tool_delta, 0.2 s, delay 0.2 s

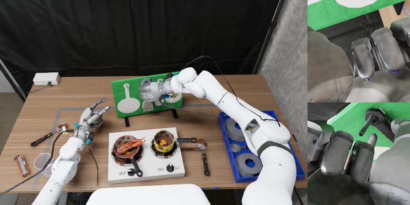R -26 784 780, -19 35 92, 96 -14 25, 29, tips -62 -144 232, -59 -181 233, -30 -144 134, -9 -147 130, 10 -154 122. L -221 861 730, 92 -9 39, -31 47 83, 95, tips -74 115 223, -77 229 222, -30 153 127, -9 155 124, 10 161 115. Camera 1013, 0 75 66, 100 0 0

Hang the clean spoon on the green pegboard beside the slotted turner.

R499499489500500500502t500500500i500501500
